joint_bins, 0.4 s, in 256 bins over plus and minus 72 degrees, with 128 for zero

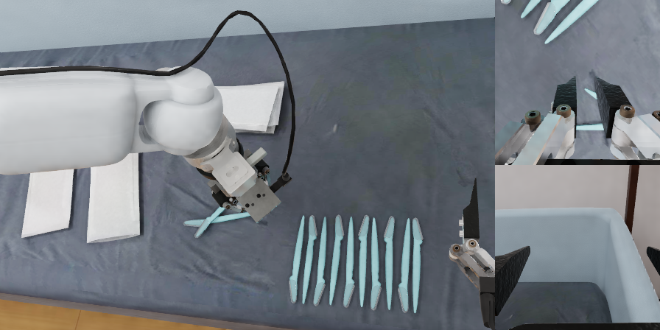R joints -111 81 39 124 15 18 -4, 373 -273 373, 100 3 3, 3 -100 -3, 97. L joints -12 -70 88 -72 -4 9 50, 451 79 73, -2 -6 -100, -73 68 -3, 16. Camera 149 -199 858, 41 34 -84, 16 -94 -30

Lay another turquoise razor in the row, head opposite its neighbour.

128 128 128 128 128 128 128 255 134 134 115 129 112 160 127 44
